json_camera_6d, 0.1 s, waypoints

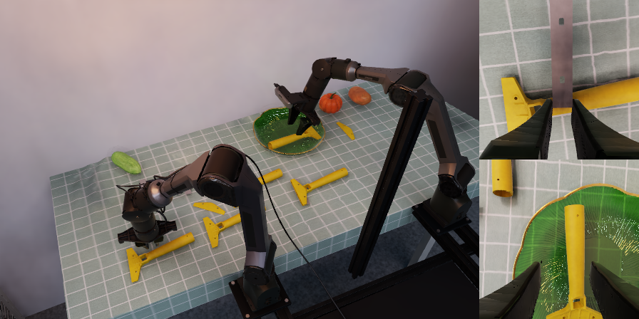R 181 -107 1390, -31 73 61, -45 -68 58, 46. L -232 219 1133, -3 54 84, 97 -20 16, 17. Camera 1016, 0 -70 -71
{"right": {"position": [0.181, -0.107, 1.390], "rotation": [-0.838, 0.097, -0.537, -0.451, -0.677, 0.582], "gripper": 0.046}, "left": {"position": [-0.232, 0.219, 1.133], "rotation": [-0.258, -0.814, 0.520, 0.966, -0.203, 0.162], "gripper": 0.017}}

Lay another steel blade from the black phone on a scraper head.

{"right": {"position": [0.191, -0.112, 1.400], "rotation": [-0.841, 0.121, -0.527, -0.461, -0.670, 0.582], "gripper": 0.046}, "left": {"position": [-0.227, 0.231, 1.117], "rotation": [-0.207, -0.824, 0.527, 0.977, -0.146, 0.156], "gripper": 0.012}}
